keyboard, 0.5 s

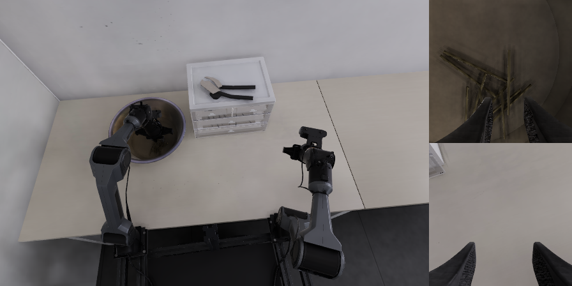R 313 792 365, 14 86 49, 97 -2 -25, 50. L -271 940 508, 8 100 0, 100 -8 -3, 26. Camera 988, -2 89 46, 100 2 0

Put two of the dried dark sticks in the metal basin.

L> d44 r77 s5 i9 q4 l2 z22
